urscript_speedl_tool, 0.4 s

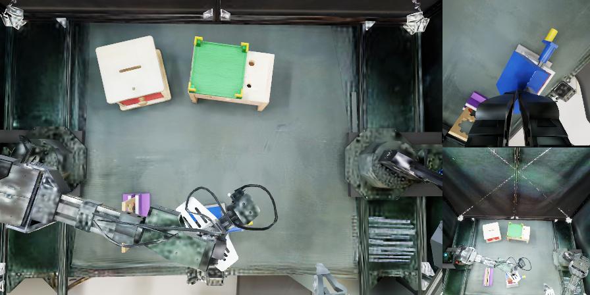R 219 643 -233, -13 75 65, 9 66 -75, 40. L -23 693 -139, 0 100 0, 60 0 -80, 0. Camera 884, 2 100 6, 100 -2 0

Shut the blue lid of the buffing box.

speedl(in_tool([0.000, 0.000, 0.000, 0.00, 0.00, 0.00]), a=5) # right
rq_move(96) # right
speedl(in_tool([-0.030, 0.058, 0.031, 0.00, 0.00, -0.01]), a=5) # left
rq_move(255) # left
